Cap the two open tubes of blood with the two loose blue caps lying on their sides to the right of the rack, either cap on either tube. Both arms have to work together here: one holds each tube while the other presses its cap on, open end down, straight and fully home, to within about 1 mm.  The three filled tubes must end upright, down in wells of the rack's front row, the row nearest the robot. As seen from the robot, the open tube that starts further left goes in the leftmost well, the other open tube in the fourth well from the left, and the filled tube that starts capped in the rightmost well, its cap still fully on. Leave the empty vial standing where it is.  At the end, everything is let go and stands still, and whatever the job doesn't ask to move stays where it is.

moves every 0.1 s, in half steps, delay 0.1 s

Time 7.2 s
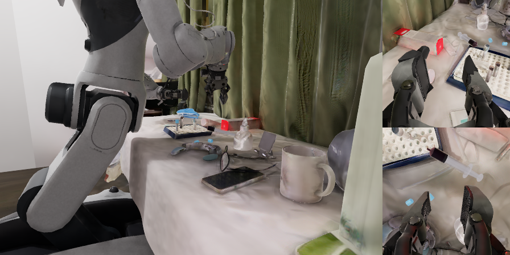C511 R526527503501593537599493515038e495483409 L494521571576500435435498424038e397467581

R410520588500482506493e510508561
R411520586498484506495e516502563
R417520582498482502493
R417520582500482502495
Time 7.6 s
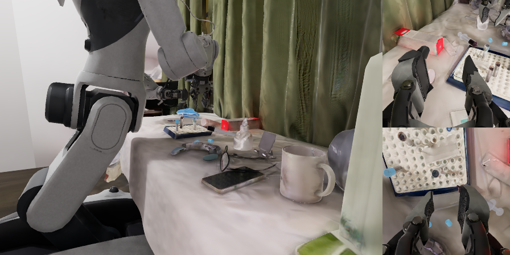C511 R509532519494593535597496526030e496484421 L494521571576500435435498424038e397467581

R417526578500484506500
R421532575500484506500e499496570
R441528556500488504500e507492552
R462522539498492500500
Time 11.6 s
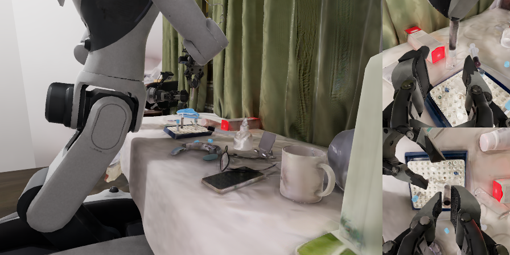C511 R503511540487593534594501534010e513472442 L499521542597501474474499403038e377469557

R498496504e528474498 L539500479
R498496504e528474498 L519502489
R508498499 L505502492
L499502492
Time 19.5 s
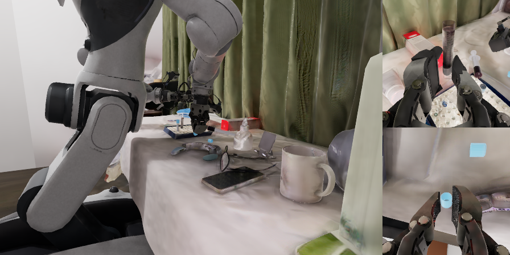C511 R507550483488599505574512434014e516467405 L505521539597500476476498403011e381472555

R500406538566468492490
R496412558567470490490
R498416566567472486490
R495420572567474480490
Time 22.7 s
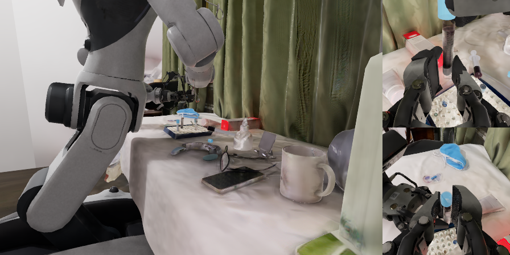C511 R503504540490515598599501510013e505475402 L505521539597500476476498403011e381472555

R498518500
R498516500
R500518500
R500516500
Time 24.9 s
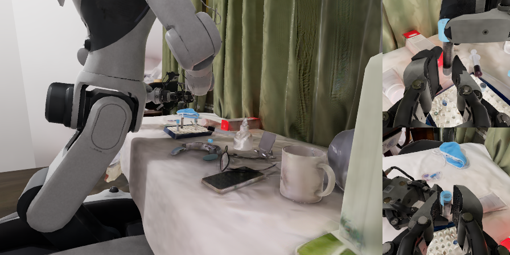C511 R503511540490516598600500510024e505476405 L506518538597497475475498403011e381472555

R498494500441492484500 L494522504502498506490
R502482504432486478500 L494516502
R500480506428484479500 L496510500
R499478510427480481500e556478623 L498508502
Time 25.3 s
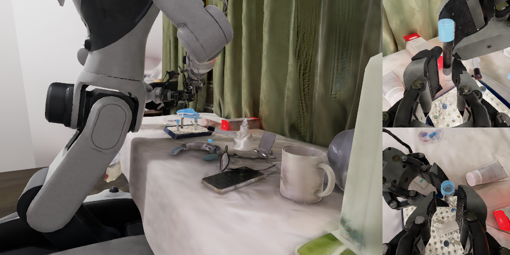C511 R503514539488558580599497517025e512472410 L505520539597499476476499403011e381472555

R493478514427476483500e548468653 L498504502
R497478518439478488500
R499480518453482491500
R499490512476490496474
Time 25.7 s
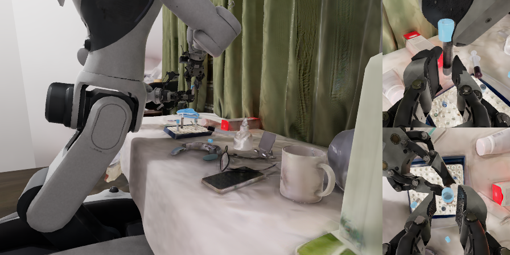C511 R503512539487590541595499532025e521466434 L505521539597500476476499403011e381472555

R499494510494496498474e512478525
R498500500498500500486e510486503
R500500500500500500486
R500500500500500500486
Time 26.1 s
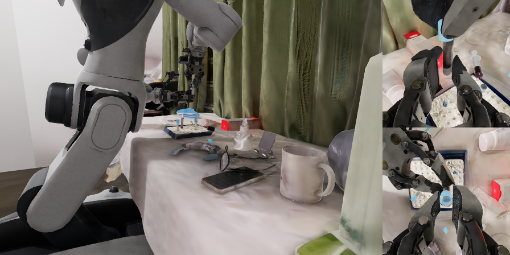C511 R503511540487593534594500535014e523462442 L505521539597500476476499403011e381472555

L500500498498502500527
L498500498498502500527
R499502486e519478487 L467500514500502500522
R498502472e526472474 L436502528500504502505
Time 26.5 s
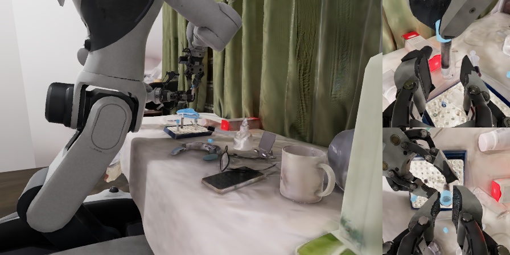C511 R502511540486593534594501534014e523462440 L503520539597499475475498403036e380471558

R484520463 L442506566503522508500
R461536462500504498490 L466502596505540510500
R430560476500506500490 L488498627506546502500
R415572493498506502490e477528510 L492498629502548498500
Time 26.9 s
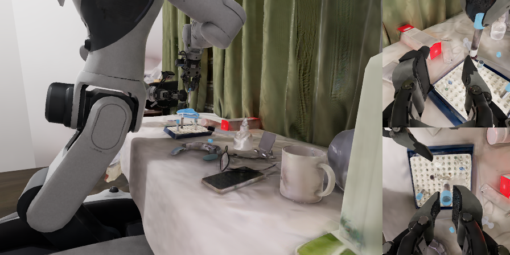C511 R498516534489593535595499532014e524461437 L494521551590503456456497410037e381465570

R402576502498506502490e470530526 L497502604502538496500
R406576508498506500490 L503502582500526494500
R414578506498504502490 L503504540498514498500
R428578505500504502490 L505504518
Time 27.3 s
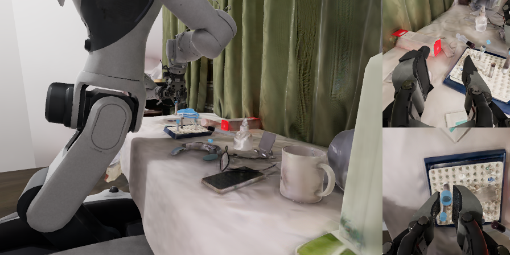C511 R481531535491593535596500527014e518468440 L493520569576499435435498424037e396464584

R460562501
R482544497 Le503490512
R498522500 Le503490512
R498508498
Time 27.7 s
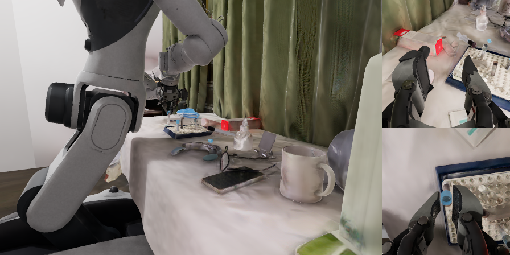C511 R474541536491593536597500525014e513472442 L493521570575499434434498425037e398464585

hold
hold
hold
hold
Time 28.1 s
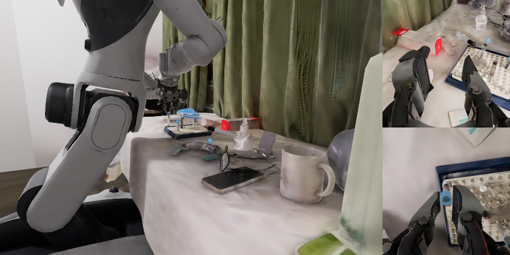C511 R474542536491593535597500525014e512473442 L493521570575500434434498425037e398464586

hold
hold
R500504496500500498490
R501508492502500496490
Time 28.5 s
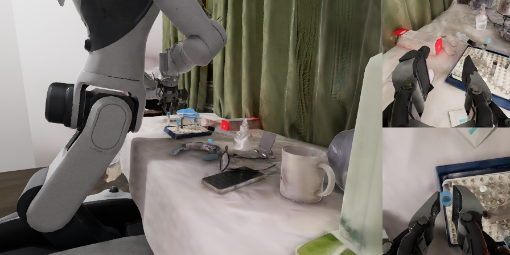C511 R474542536491593535597500525014e512473442 L493521570575500434434498425037e398464586

R500510494
R500510496
R502510498
R504512498
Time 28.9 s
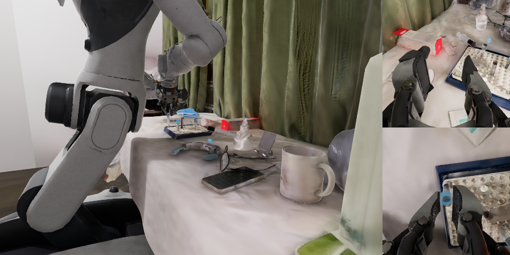C511 R474543535492593536597498525014e512473441 L493521570575500434434498425037e398463586

R502516498
R500518498
R500512496
R498510498
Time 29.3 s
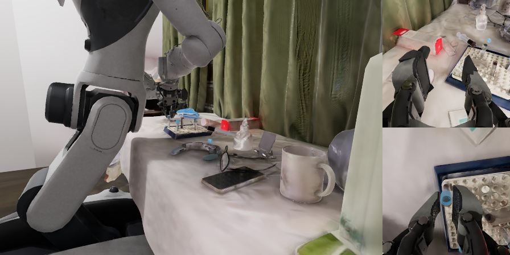C511 R474546535492593536597498525014e511474441 L493521570575500434434498425037e398463586

R500514500
R500512498
R500510498
R502512496
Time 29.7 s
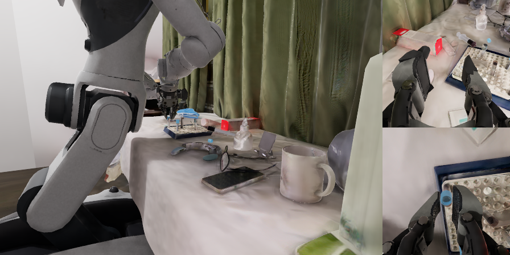C511 R474547535492593536597498525014e511474441 L493521570575500434434498425037e398463586

R502510494
R500500500500500500490
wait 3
R500502500500500500514
R500502500500500500512
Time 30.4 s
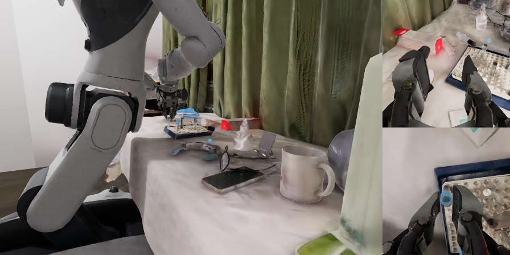C511 R474547535492592537597498525015e511474441 L493521570575500434434498425037e398463586

R500500500500500500510
hold
hold
hold
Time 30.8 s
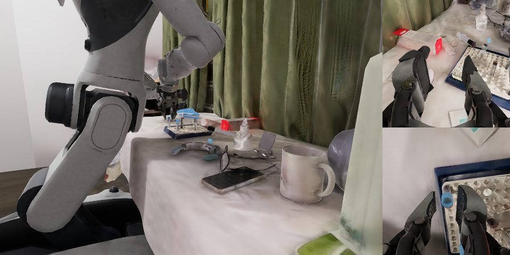C511 R474548535492593537597498525025e511474441 L493521570575500434434498425037e398463586

hold
R502474500
R504446498
R545448487500490500500
R586468470498480502500
R596488470496484500500
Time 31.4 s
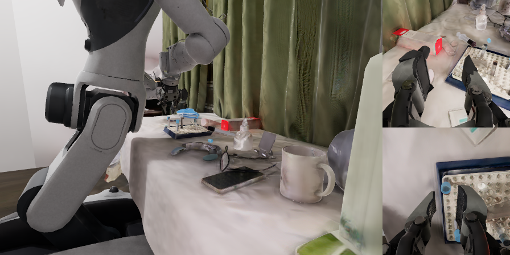C511 R477540533488593536595500532025e515471439 L493521570575500434434498425037e398463586

R577496477498490498500
R539500487e507496482
R520502495e497504490
hold
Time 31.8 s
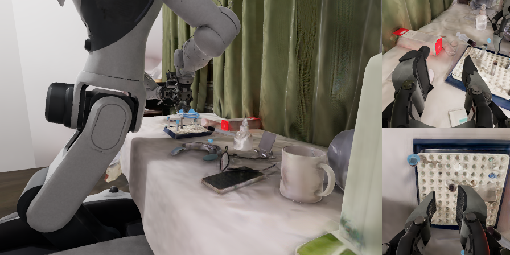C511 R489539529486593534592500539025e520467434 L493521570575500434434498425037e398463586

hold
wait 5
R504516498
R508532497
R504538496
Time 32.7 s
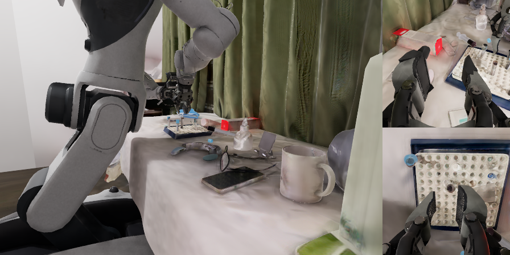C511 R490541530486593534592499538025e520468434 L493521570575500434434498425037e398463586

R500536496
R496526498
R494518498
R494508500500498500474
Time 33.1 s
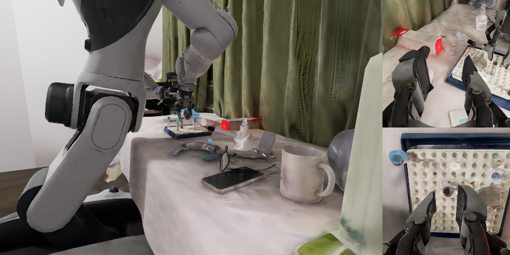C511 R491547529487593534593500538025e518469434 L493521570575500434434498425037e398463586

R494502502500498500474
R496500502500500500485
R496500502500500500490
R496500502500500500490
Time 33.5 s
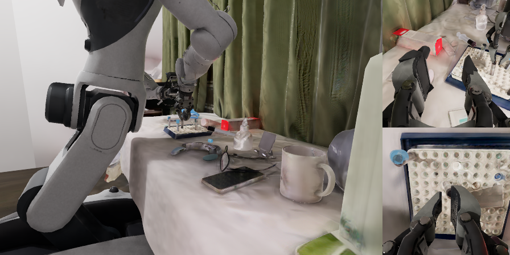C511 R491548529487593533592500538010e518469434 L493521570575500434434498425037e398463586

R496498502500498500490
hold
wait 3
R500494502
R502488506
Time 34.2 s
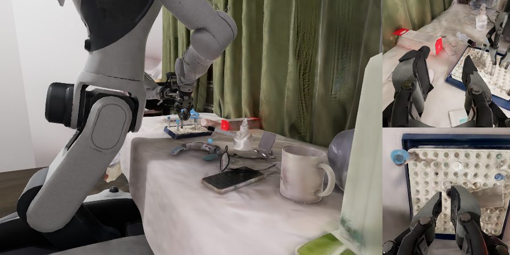C511 R491548529487593533592500539010e518469434 L493521570575500434434498425037e398463586

R503476508
R503466510
R501452508 L503500480502490502500
R502442506 L504500462504482504500
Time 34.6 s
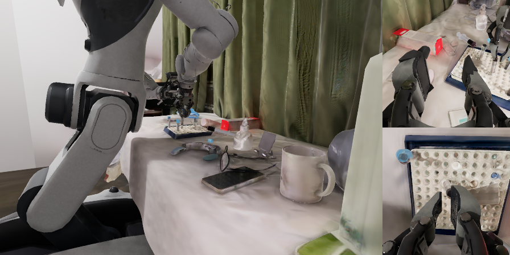C511 R491543530486594532592500539010e519467435 L493521570576500435435498424037e396463585

R517420513502502500490 L499498416502468504500e422486465
R531402522 L503498390500452504500e408492438
R549390539504506500490e521470519 L499498368492452501500
R557390546504506500490e522464529 L506496375491454493500
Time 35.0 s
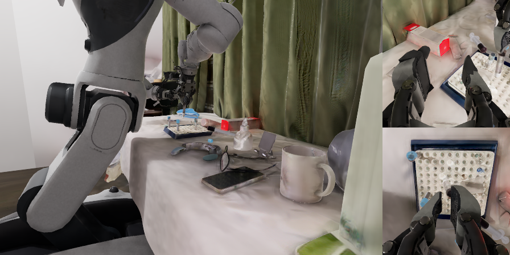C511 R494528532486594532593501538010e523463436 L496521555591504459459501409037e384463577

R545410541 L528496414494472494500
R540432531502502498490 L547498445494490496500
R519466517 L549494481
R509486509e514474507 L539496487
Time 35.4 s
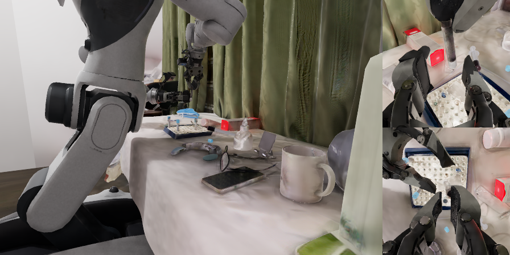C511 R502512538487593533593500536010e526457440 L502521540597500475475498403037e380469563

Re512478503 L520498495
R508500499 L508498495
R506502498
R504502498
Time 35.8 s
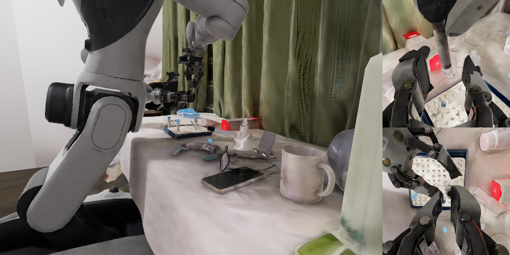C511 R503511539487593533593500536010e528454441 L505521539597499476476499403037e383471562

hold
hold
hold
L500500500500500500463
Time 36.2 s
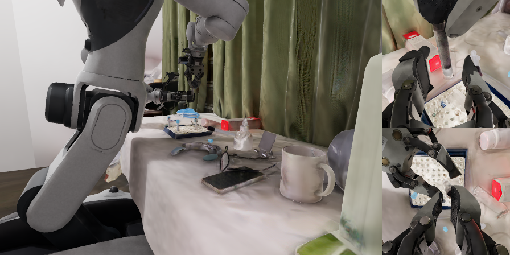C511 R503511539487593533593500536010e528454441 L505521539597499476476499403037e383471561

L500500500500500500463
L500500500500500500476
L500500500500500500489
L500500500500500500489
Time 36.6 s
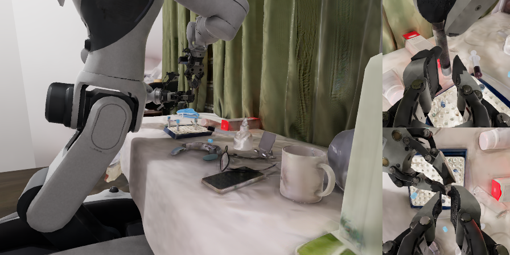C511 R503511539487593533593500536010e528454441 L505521539597499476476499403012e383471561

L500500500500500500489
R500498500500502500520
R500498500500502500520
R510496471498496496516
R518496443496492494500e523474456
R529520418491488493500e524472438
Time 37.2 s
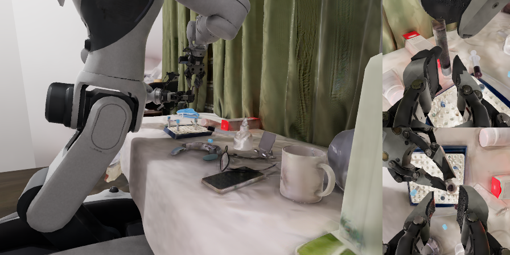C511 R504511534488594532593499537028e529453437 L505521539597499475475499403012e383471561

R536542407489484489500
R536558401487484489500
R532560402485482489500
R530564402485482489500
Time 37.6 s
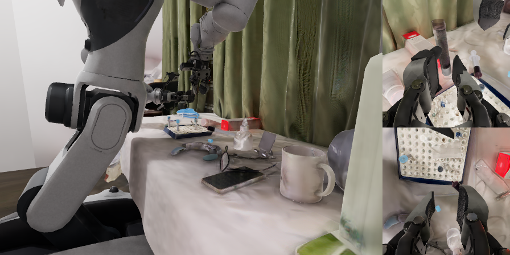C511 R511519518492597524588496548028e532450426 L505521539597499475475499403012e383471561

R530564404485482491500
R528566402484480493500
R528566404485480491500
R526570408485482491500
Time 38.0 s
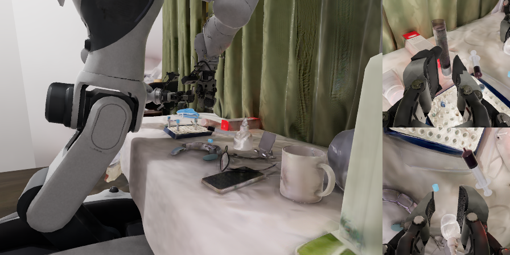C511 R517531500496599514579495561028e532449416 L505521539597499475475499403012e383471561

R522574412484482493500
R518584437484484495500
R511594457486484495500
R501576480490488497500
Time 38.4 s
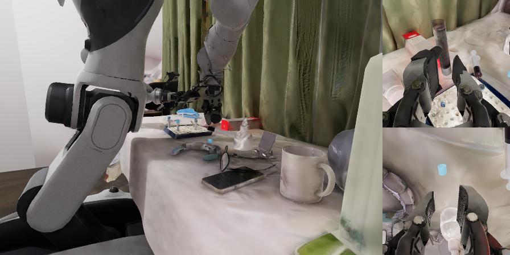C511 R522547485501600504570497571028e530451412 L505521539597499475475499403012e383471561

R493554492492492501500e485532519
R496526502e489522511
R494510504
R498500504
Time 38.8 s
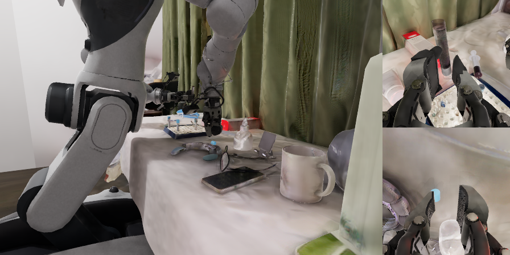C511 R522556483501600499567500574028e528455415 L505521539597499475475499403012e383471561

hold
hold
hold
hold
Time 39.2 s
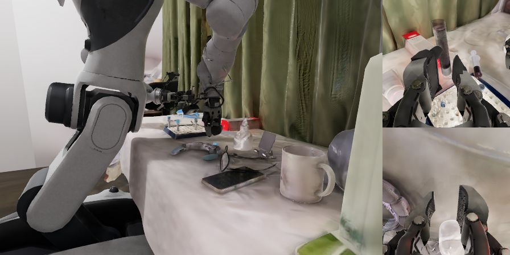C511 R522556483501600499567500574028e528455414 L505521539597499475475499403012e383471561

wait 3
R508498471494500504500
R516496443489500509500
R524496430487502509500
R522500432489502511500
R513500459492502507500
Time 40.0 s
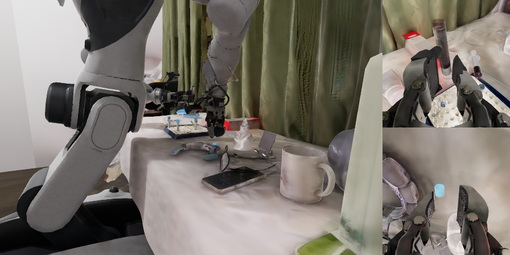C511 R524555474495600492566509575028e528453411 L505521539597499475475499403012e383471561

R509500483
hold
hold
hold
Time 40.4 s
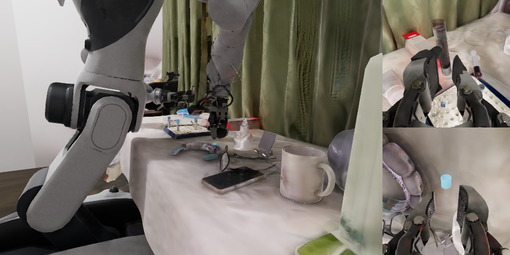C511 R526555471493599490566512574028e528452409 L505521539597499475475499403012e383471561

R498506498
R498512496
R498512496
R496514498
R498514500
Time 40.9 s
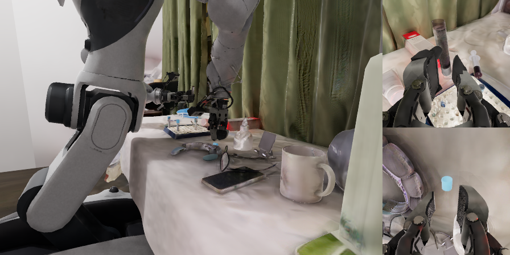C511 R526557470493599490566512574028e528453410 L505521539597499475475499403012e383471561

R496514498e507492512
R498514498e509490511
R502512500
R502510500
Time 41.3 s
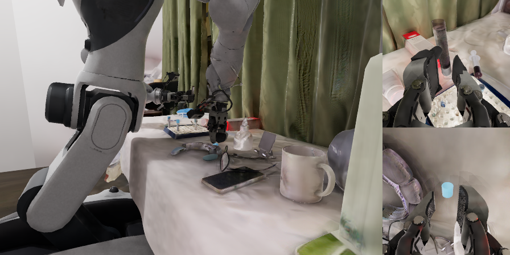C511 R525559470493599490566512574028e529452411 L505521539597499475475499403012e383471561

R500510500
R498512498
R498508500500502500471
R498504500500502500471
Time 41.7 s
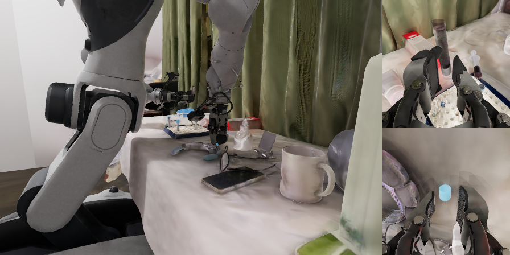C511 R526561470493599490566512574023e529453412 L505521539597499475475499403012e383471561

R498502500500500500483e504494504
R498500500500500500487e504492504
R498500500500500500487
R498500500500500500487
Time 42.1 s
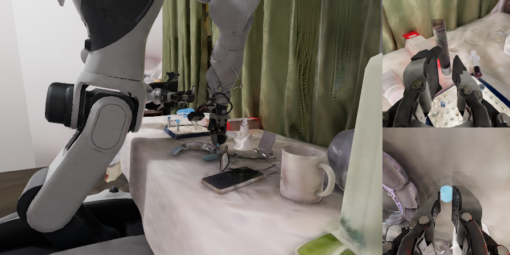C511 R526561470493599490567512574013e529452413 L505521539597499475475499403012e383471561

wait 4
R498480500504498502490
R498458500506494502490
R504434500524470500490
R504420504542448501490
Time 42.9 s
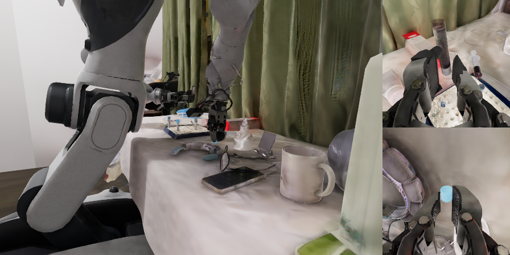C511 R525556471493600495562509578013e530449409 L505521539597499475475499403012e383471561

R502424502546444497490
R497434508546446493490
R487440523545444489490e488444445
R486444533547444485490e491452458
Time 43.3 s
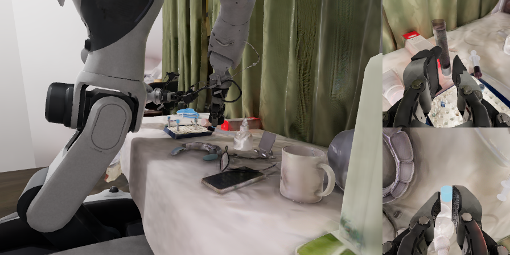C511 R524542475492596526524477594013e527439393 L505521539597499475475499403012e383471561

R483446543547446479490
R479450547546448475490
R473452554546450471490
R474454556546454467490
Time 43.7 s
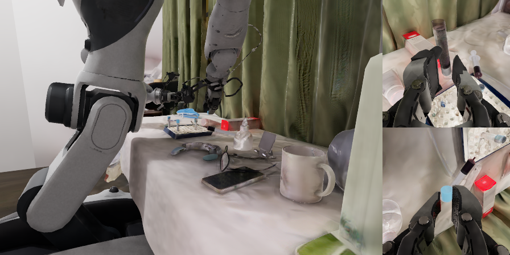C511 R520531486491583555481445581013e526433387 L505521539597499475475499403012e383471561

R472454558546456465490
R472454558548458461490
R470456558547462457490
R466458558547464455490
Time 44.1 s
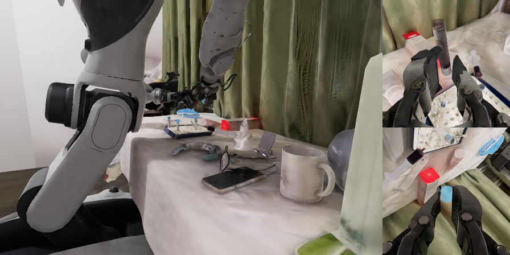C511 R515521498491562578441433546013e526433388 L505521539597499475475499403012e383471561

R468460560547468453490
R470462560547474451490
R470462562545476445490
R468462564546474435490e554440747
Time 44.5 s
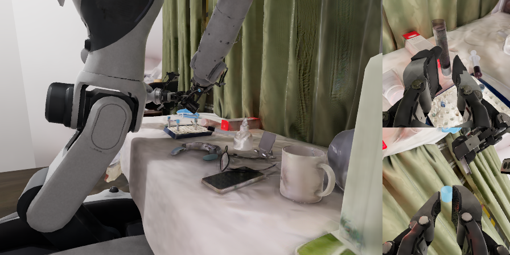C511 R510511511493534594416448512013e533432403 L505521539597499475475499403012e383471561

R466466570548476431490e514484720
R463472575548480433490e487524671
R470488560533488454490
R481500541522494471490
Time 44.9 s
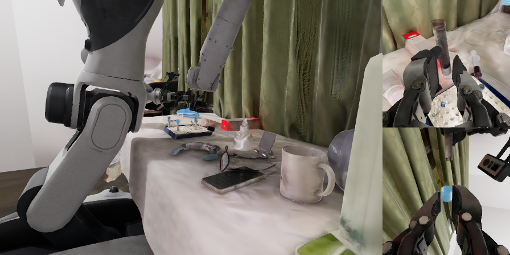C511 R506504524491505599401489491013e537429439 L505521539597499475475499403012e383471561

R493500520511498485490e488516535
R499502508e494502524
hold
R504500502
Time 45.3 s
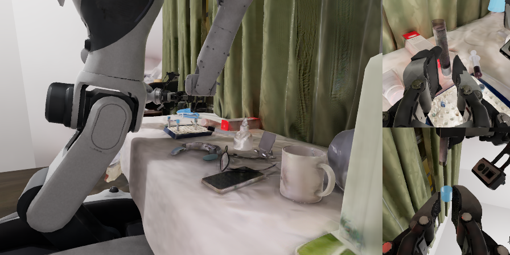C511 R503504528489499599401499489013e535433446 L505521539597499475475499403012e383471561

R504500502
R504500502
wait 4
R496494532
R494490563
